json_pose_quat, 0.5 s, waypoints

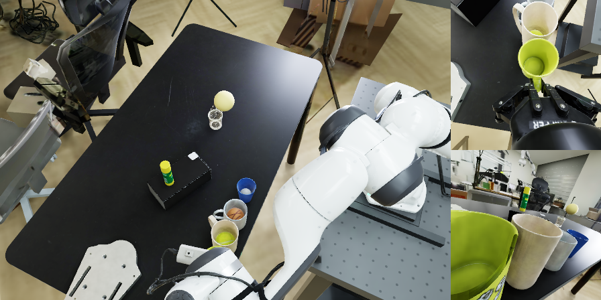R 349 541 90, 4 -39 -92, -98 -21 5, 19. Camera 203 752 1156, 24 -50 -83, -90 -44 0
{"arm": {"position": [0.349, 0.541, 0.090], "rotation": [0.146, 0.766, -0.610, 0.139], "gripper": 0.019}}

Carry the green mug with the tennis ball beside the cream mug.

{"arm": {"position": [0.361, 0.553, 0.064], "rotation": [0.142, 0.762, -0.607, 0.176], "gripper": 0.000}}
